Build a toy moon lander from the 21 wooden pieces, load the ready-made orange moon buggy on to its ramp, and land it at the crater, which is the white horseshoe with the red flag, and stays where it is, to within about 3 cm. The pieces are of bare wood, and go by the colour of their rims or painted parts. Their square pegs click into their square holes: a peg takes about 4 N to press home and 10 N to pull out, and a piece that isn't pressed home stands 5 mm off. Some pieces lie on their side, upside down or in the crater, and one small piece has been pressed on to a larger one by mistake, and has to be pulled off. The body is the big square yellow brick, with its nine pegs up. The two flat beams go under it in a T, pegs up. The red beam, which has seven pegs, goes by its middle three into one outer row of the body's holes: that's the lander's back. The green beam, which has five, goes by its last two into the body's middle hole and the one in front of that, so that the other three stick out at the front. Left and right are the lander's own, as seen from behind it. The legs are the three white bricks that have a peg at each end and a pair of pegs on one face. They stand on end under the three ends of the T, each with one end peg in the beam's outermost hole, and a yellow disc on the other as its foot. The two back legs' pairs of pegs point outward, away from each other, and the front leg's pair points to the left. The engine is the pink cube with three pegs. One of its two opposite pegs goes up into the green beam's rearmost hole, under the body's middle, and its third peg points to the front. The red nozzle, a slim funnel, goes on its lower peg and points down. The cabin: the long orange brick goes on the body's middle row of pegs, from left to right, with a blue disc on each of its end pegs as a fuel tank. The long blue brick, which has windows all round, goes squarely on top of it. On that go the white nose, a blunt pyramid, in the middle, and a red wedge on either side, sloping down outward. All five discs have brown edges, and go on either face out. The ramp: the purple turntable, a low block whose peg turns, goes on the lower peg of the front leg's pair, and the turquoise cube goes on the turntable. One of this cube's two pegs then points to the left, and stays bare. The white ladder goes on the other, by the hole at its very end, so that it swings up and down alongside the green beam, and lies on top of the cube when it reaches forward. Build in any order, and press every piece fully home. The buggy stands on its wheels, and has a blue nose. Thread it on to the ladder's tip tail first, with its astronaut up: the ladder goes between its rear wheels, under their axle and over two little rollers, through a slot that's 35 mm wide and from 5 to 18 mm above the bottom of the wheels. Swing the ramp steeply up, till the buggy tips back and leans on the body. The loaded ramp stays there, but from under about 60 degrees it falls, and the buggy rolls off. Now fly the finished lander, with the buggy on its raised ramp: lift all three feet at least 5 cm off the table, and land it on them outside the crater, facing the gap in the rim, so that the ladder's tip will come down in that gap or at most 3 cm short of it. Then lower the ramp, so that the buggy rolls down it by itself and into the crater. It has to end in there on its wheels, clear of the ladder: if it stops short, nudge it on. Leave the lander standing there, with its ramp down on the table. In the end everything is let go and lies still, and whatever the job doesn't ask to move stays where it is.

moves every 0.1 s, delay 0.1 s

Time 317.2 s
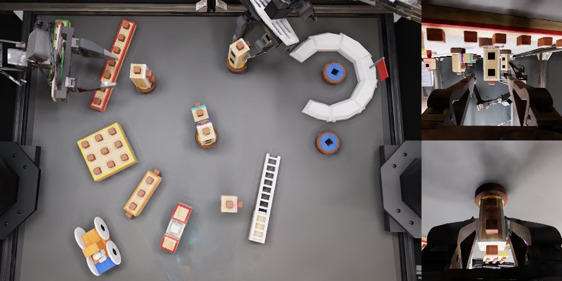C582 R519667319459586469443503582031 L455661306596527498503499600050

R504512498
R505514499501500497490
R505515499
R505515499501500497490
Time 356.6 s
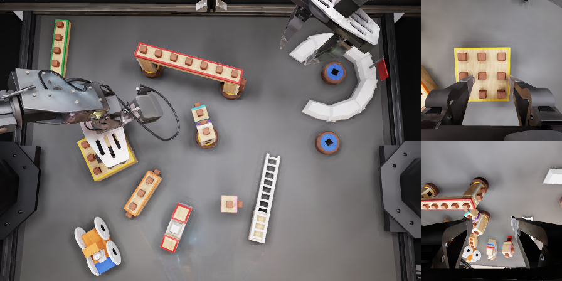C582 R540634305463592484415473545050 L445669268478597488454501589053

hold
hold
hold
hold
L500501501501500500460
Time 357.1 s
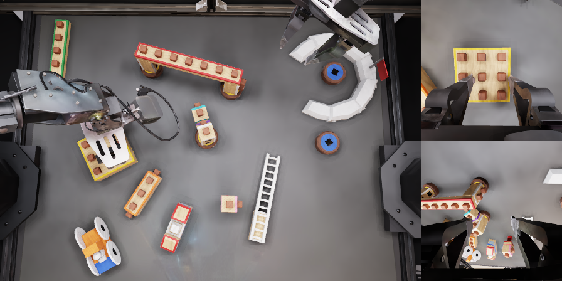C582 R540634305463592484415473545050 L445670268478597488454501589053

L500500500500500500460
L500500500500500501460
L500500500500499500460
L500500501500499500460
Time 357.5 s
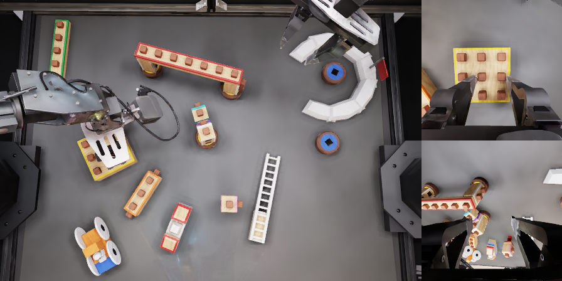C582 R540634305463592484415473545050 L445670268478597488455500589045

L500493500
L500486500
L498475508501502500490
L499464517501504497490
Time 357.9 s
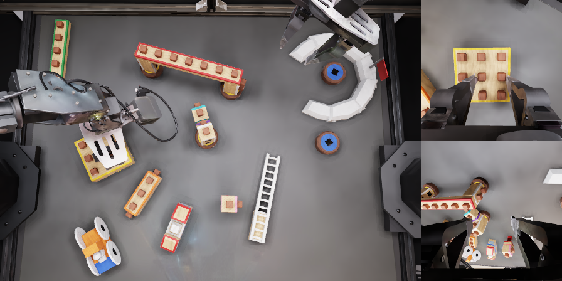C582 R540634305463592484415473545050 L444667268475596488455500590045

L495467529502507496490
L491474538502508496490
L488480543502509496490
L492485532502506496490
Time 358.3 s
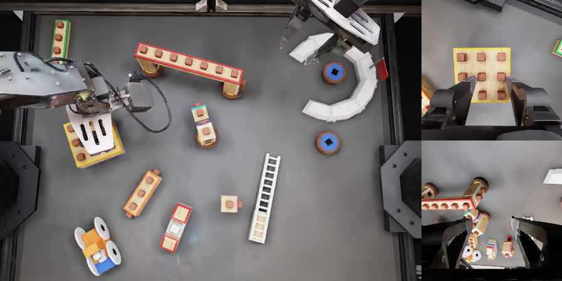C582 R540634305463592484415473545050 L440660278475596491467501594045

L490487531502506496490
L487488534502508497490
L482487539502509497490
L487489531502505497490
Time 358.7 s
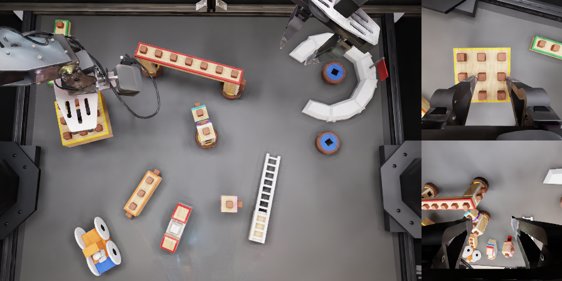C582 R540634305463592484415473545050 L434658288476597493478501597045

L485489530503506497490
L482488532503508498490
L478486537503509498490
L474488536502508499490
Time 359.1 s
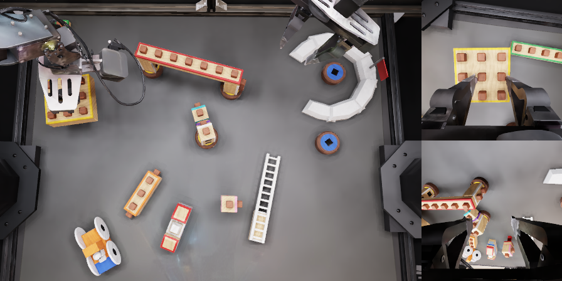C582 R540634305463592484415473545050 L426656298475597496490501600045

L473489535502508499490
L480490527503506499490
L483493524503505499490
L485496521503505499490
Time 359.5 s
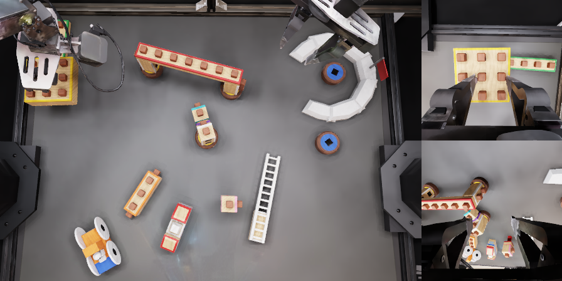C582 R540634305463592484415473545050 L419656305474597498499501600045

L486497519502504499490
L489503514
L492506509501501500490
L493509506
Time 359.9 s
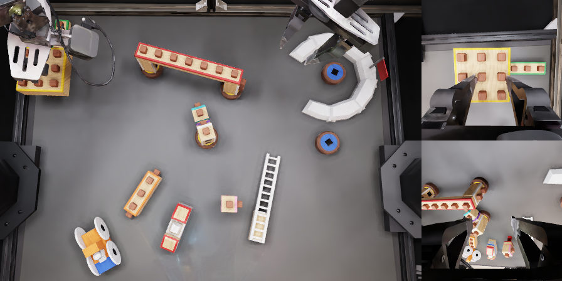C582 R540634305463592484415473545050 L416657310474597501503500600045

L494507504
L496507503
L496507502
L497508502
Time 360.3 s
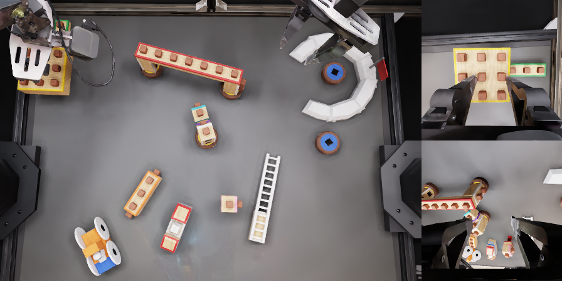C582 R540634305463592484415473545050 L415659311474597501504500600045

L497505501
L497504502
L497505501
L497504501
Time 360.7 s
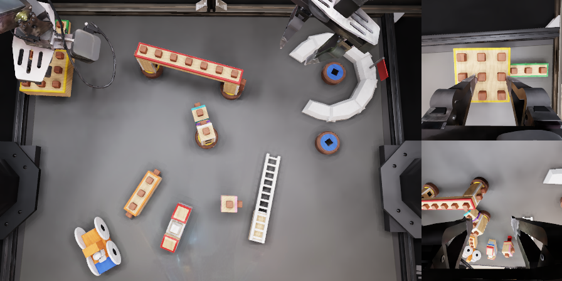C582 R540634305463592484415473545050 L415661311474597501505500600045

L497501502
L497500502
L497500502
L498500501
L497500501
L498500501
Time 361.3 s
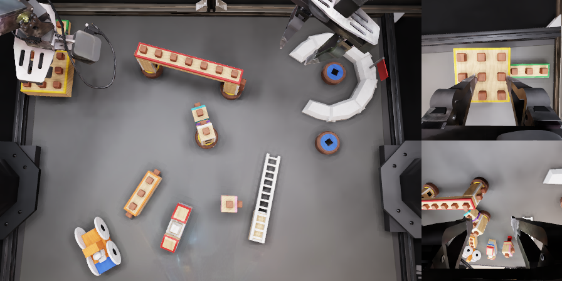C582 R540634305463592484415473545050 L415662311474597501504500600045

L498499501
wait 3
L501499501501501499490
L502500502
L501499502
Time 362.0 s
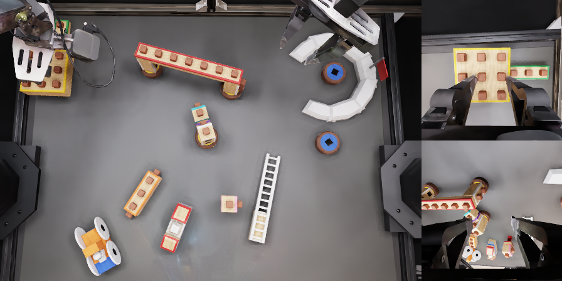C582 R540634305463592484415473545050 L414662311475597501504499600045

hold
L500500501
hold
L500502500500501501490
L500506498498501501490
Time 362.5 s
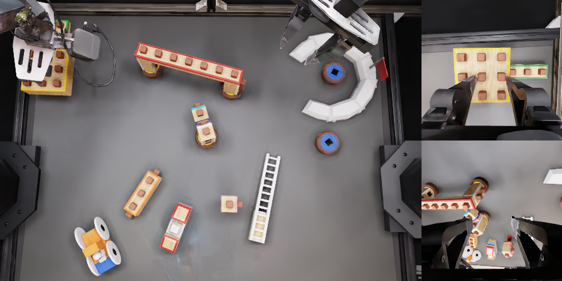C582 R540634305463592484415473545050 L414662312475597502504499600045

L499508498498501502490
L499509497497500502490
L500506498
L499506497
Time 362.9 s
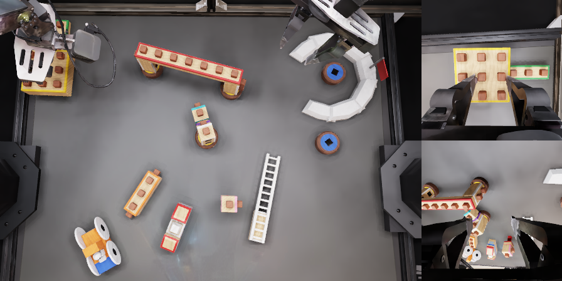C582 R540634305463592484415473545050 L414663312474597501504500600045

L500506498
L499506497
L500506497
L500506498
L499506498
L500506498
L500506498
L499506497
L500506498
L499506498
L500506497
L500506498
L501500499500501500490
L501496500501500499490
L500495500
L500496499
L499498499
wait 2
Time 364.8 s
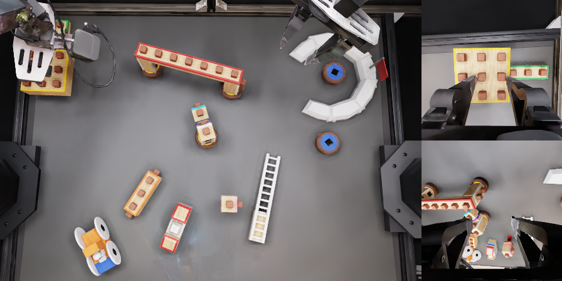C582 R540634305463592484415473545050 L414662311474597502504499600045

L500500499
L500502499499500500490
L499504498498500501490
L499506498498500502490
L498508498497500502490
L499507499497501502490
L500506499
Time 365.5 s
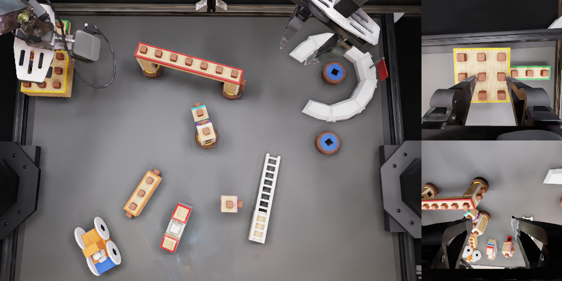C582 R540634305463592484415473545050 L414663311474597501504500600045

L500506499
L500506499
L499506498
L499506498
L499506499
L500506498
L500506498
L499506499
L499507498
L500506499
L499507498
L500506499
L500506498
L500501500500500500490
L502495501502500499490
L501496501
L501496502
